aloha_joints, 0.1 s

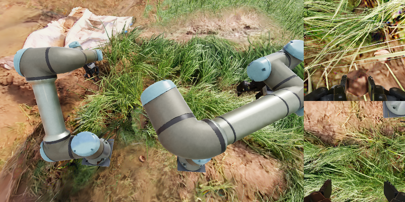R joints 27 -112 112 -91 -90 -57, 270 -517 479, 0 -1 -100, 9 100 -1, 87. L joints 100 -43 85 -115 -104 -45, 596 456 101, -25 -28 -93, -84 54 7, 36. Camera -152 -41 1142, 48 1 -88, 6 -100 1
[1.748, -0.753, 1.479, -2.001, -1.810, -0.792, 0.42, 0.472, -1.959, 1.953, -1.584, -1.577, -1.001, 0.99]

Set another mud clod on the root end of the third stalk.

[1.714, -0.755, 1.580, -2.108, -1.821, -0.825, 0.00, 0.472, -1.959, 1.953, -1.584, -1.577, -1.001, 1.00]
